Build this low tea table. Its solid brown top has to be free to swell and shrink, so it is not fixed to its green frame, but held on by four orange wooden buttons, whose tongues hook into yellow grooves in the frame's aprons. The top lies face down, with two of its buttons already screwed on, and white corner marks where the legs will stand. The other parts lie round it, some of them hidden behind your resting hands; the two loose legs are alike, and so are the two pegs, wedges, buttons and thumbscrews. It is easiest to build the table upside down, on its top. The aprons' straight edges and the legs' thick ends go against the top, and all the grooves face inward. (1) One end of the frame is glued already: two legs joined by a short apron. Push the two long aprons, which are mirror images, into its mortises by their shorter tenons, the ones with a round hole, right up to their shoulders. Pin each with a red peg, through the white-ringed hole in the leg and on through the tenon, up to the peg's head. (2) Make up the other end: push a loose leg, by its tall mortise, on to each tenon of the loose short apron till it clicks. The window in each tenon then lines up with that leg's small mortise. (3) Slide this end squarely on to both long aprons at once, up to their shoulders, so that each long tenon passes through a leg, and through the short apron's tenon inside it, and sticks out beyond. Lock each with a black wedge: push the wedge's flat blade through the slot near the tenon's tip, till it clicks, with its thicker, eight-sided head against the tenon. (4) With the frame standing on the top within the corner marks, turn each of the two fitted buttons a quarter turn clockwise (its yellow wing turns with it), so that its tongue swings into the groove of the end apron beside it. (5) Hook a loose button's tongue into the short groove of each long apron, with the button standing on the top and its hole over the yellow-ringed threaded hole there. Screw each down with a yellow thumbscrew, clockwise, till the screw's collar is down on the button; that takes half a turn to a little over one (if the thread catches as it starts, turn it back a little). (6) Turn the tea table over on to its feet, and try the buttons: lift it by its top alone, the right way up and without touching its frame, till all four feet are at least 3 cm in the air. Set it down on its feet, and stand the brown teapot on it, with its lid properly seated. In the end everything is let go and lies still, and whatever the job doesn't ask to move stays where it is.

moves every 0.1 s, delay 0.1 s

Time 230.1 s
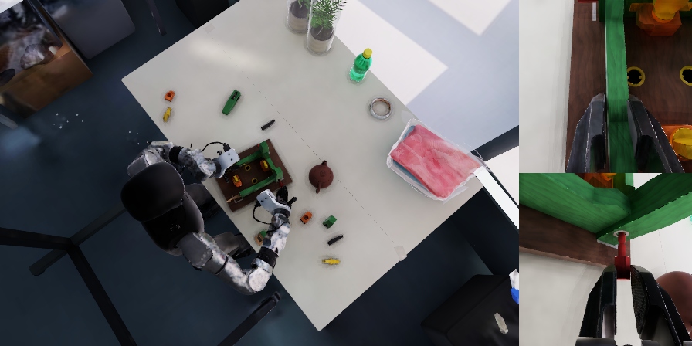C575 R517803320511550586563429533012e491764242 L479805341563570533546500411014e412781345

R496499506
R497500505
R498499503
R498499502
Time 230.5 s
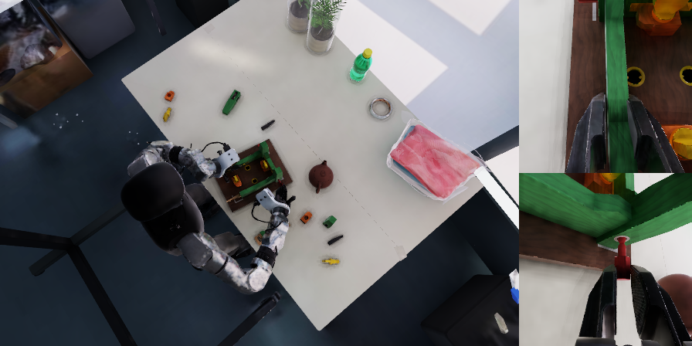C575 R517803321511550586563430533012e491764242 L479805341563570533546500411014e412781345

R498499502
R499499502
R499499502
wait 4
R498499503500501499490
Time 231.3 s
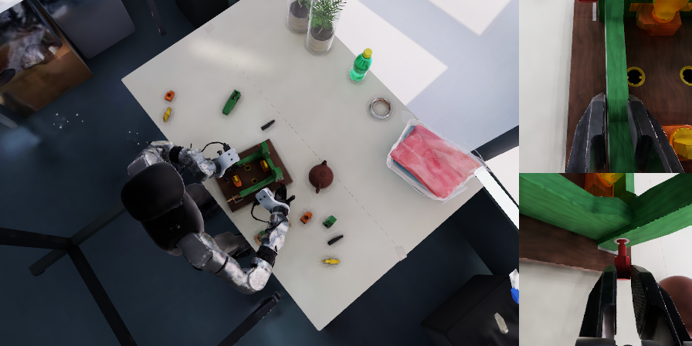C575 R516803321511550586563430533012e491765242 L479805341563570533546500411014e412781345

R496500506499502499490
R495499508499503499490 L501500498
R495499509498503499490 L502500497
R495499508 L503500495
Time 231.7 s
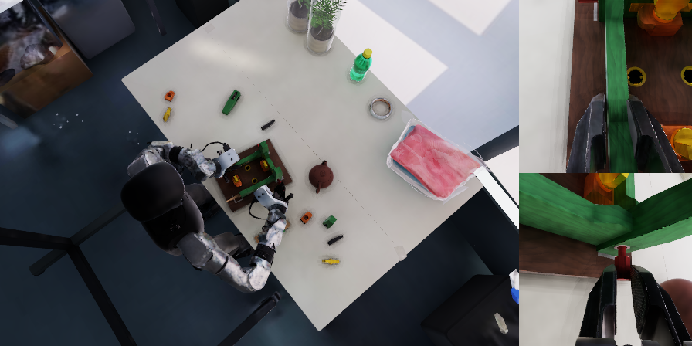C575 R515803323513551585563430532012e491765243 L479805342563570534547501412014e412781345

R495499508 L503501494
R494499508 L504501492
R492499509 L504501490
R492499507 L503501490498503500490
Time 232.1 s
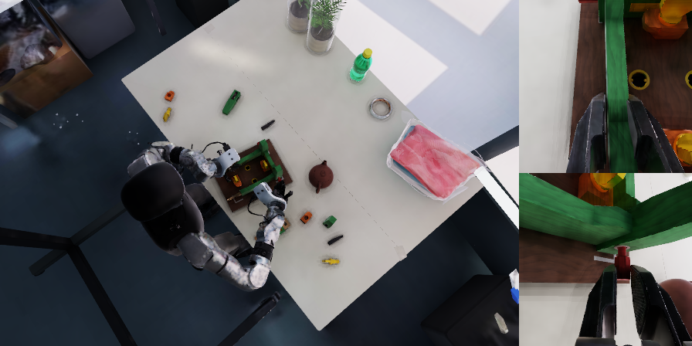C575 R516803324517552584563429532012e492766244 L479805342562569537549502413014e412782345

R491499506502497501490 L503501491498503500490
R491499505502497502490 L503501491498504500490
R490499505502497502490 L503501491498504500490
R492499503502497502490 L502501493498504500490
R493499500502497501490 L500501496498504500490
R494499498502497502490 L499502497498504500490
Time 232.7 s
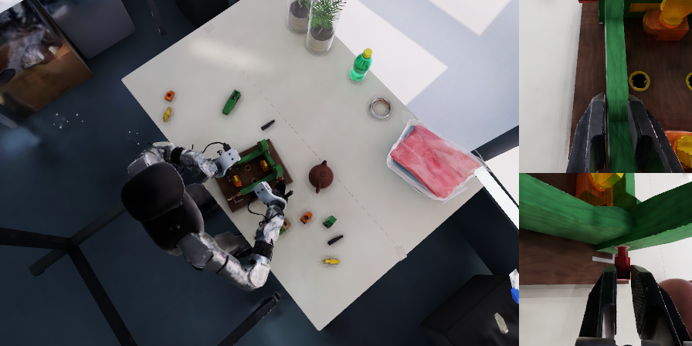C575 R516803325518552583563429531012e492766245 L479805342562569537550503413014e413782345

R494499498501497502490 L499501496498504500490
R495499500501498502490 L500501496498502500490
R496499501 L500500496
R496499501 L501500496
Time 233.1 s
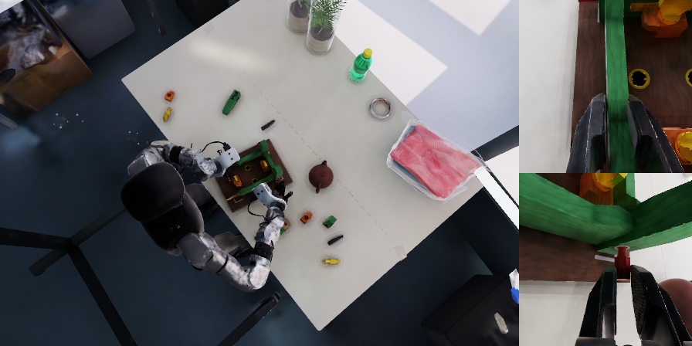C575 R516803324516552584563429532012e492766244 L479805342562570535548502412014e412781346

R496499501 L501500496
R496499501 L501500496
R496499501 L500501497
R496499501 L500501498
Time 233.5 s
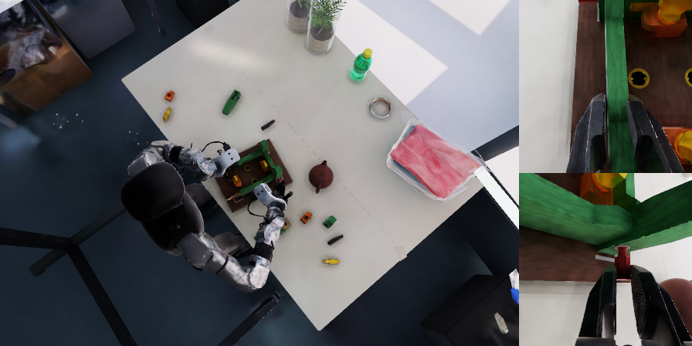C575 R515803324516552584563429532012e492766244 L479805342562570535548502412014e412781346

R497499501 L500501498
R497499501 L501500498
R497499502 L500501498
R497500504500498500490 L501501497
R498500507500497500490 L502501496
R497500509 L502501494
R496500509 L503501494
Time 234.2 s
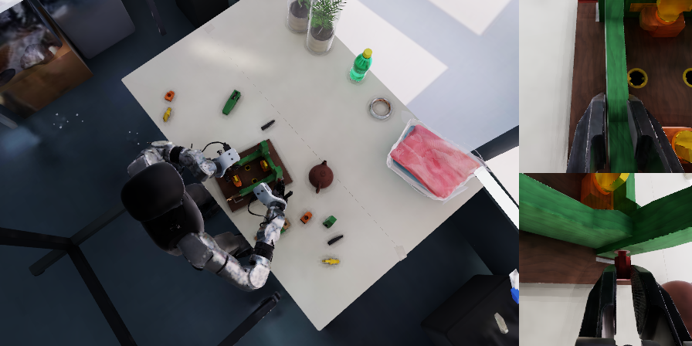C575 R515803325514552584563430533013e492766244 L479805342562570535548501412014e412782345

R497500508 L503501494
R495500509 L504500493
R494500509 L504500491
R493500509 L505501490
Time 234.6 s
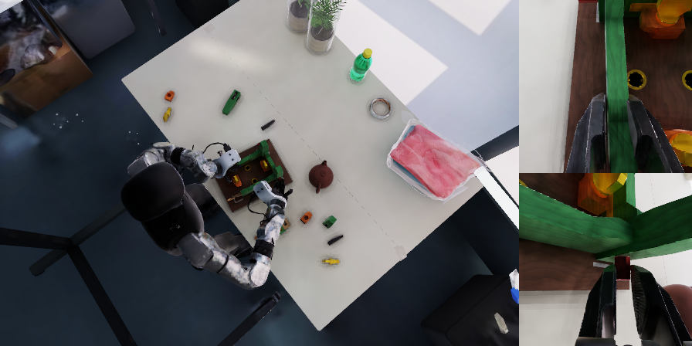C575 R515803326515552584563429533012e492766246 L479805342561570537550502413014e413782344

R492500508 L505501490499503499490
R492500507 L504501491498504499490
R491500507 L504501491498504499490
R491499507 L504501491498504499490
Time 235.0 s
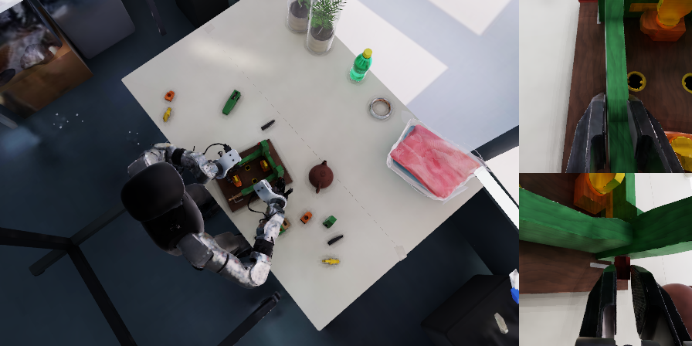C575 R516803327517553583563429532012e492766246 L480805342561569538551503414014e414782344

R493500504 L502501493498504499490
R494499501 L501501496498504499490
R494499501 L500500496498504499490
R495499500501497501490 L499500498498504499490
R497499498 L498500500498503500490
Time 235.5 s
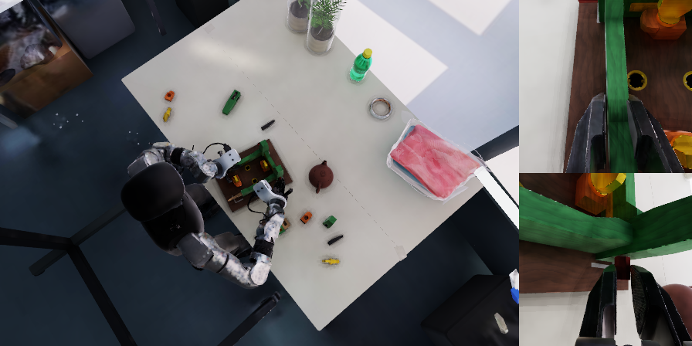C575 R515803326516552584562429533012e492766246 L479805342562569537550502413014e413782345

R498499498 L499500500498503500490
R499499499
Le499502497
Le499503496
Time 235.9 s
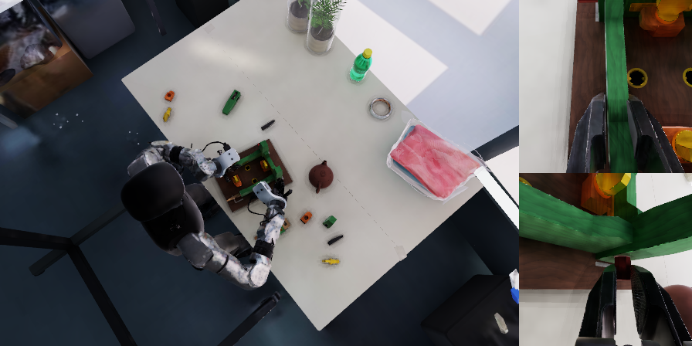C575 R515803326514553584563430534013e492766245 L479805342563570534547501412014e412781345

hold
hold
hold
R500500501501500500514 L500501499500500500514
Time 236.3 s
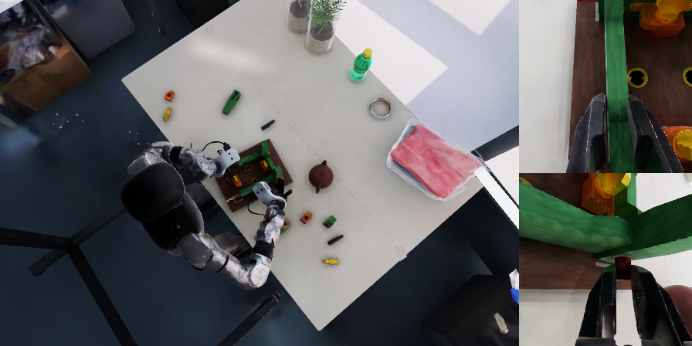C575 R515803325514552584563430534013e492766245 L479805342563570534547501412014e412782345

R500500501501500500512 L500501499500500500510
R503501499500501499508 L500500500500499500506
R509503495498504499500 L499500503
R508503495498504499500 L499500503
